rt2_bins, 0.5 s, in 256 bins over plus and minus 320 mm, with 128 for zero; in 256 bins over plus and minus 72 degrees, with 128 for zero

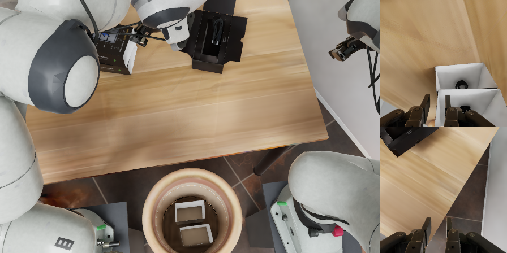R 354 -415 219, 24 17 -95, 56 -83 -1, 26. L 550 100 89, 18 53 -83, -93 37 3, 26. Camera -59 15 1013, 31 -4 -95, -13 -99 0

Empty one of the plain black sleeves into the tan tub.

0 128 128 128 128 128 128 178 128 128 128 128 128 128 180
